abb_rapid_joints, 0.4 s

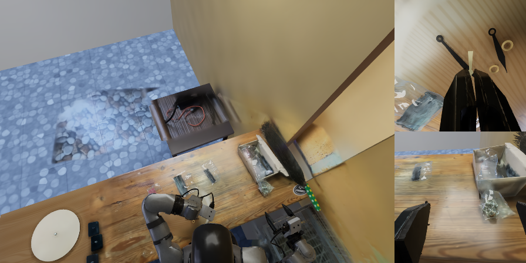R joints 15 -16 -72 -38 24 48 80, 169 -281 128, 89 38 -25, 38 -92 -5, 80. L joints -115 47 -94 -41 -64 71 -31, 185 63 47, 1 1 -100, -91 40 -1, 5. Camera 56 47 1041, 48 0 -88, -1 -100 0
T_ROB_R: MoveAbsJ [15.0,-16.4,-71.6,-38.3,24.4,47.8,80.0], vmax, fine, tool0;
T_ROB_R: g_MoveTo 79.8;
T_ROB_L: MoveAbsJ [-115.2,46.5,-93.6,-40.7,-64.2,70.7,-30.6], vmax, fine, tool0;
T_ROB_L: g_MoveTo 4.5;

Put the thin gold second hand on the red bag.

T_ROB_L: MoveAbsJ [-116.5,47.7,-92.4,-41.4,-66.1,70.8,-31.8], vmax, fine, tool0;
T_ROB_L: g_MoveTo 0.0;
